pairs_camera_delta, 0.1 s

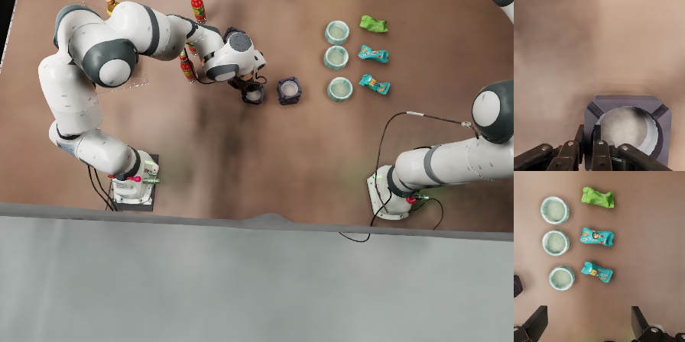R 519 -535 874, -2 26 97, 100 5 0, 88. L -52 -340 1260, 0 18 98, 98 19 -4, 12. Camera 1210, 0 -18 -98

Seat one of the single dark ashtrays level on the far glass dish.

R: position x=-2 y=+1 z=+1 grip=-4 | L: position x=+0 y=+0 z=+0 rotation rx=+0.0 ry=+0.0 rz=-0.1 grip=-8
